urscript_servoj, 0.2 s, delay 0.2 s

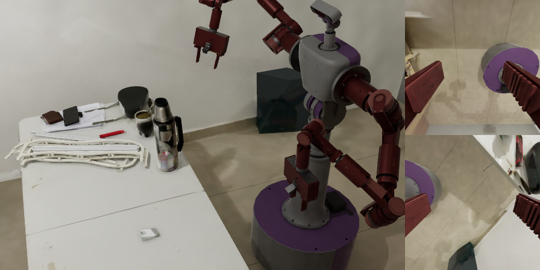R joints 60 31 -31 -107 112 89 2, 403 -439 330, 20 1 -98, 63 -76 12, 92. L joints 32 45 -46 -118 -78 117 -61, 366 405 129, -7 -3 -100, 0 -100 2, 66. Base. Head 0 38. Camera 1152 1435 1279, -30 -77 -56, -93 36 0
servoj([1.0483, 0.5459, -0.5497, -1.8710, 1.9567, 1.5604, 0.0416]) # right
rq_move(0) # right
servoj([0.5527, 0.7857, -0.7952, -2.0616, -1.3698, 2.0386, -1.0690]) # left
rq_move(71) # left
set_base([0.000, 0.000, 0.0000])
set_head([0.0000, 0.6562])

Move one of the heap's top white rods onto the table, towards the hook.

rq_move(72) # left
set_base([0.020, 0.003, 0.0056])
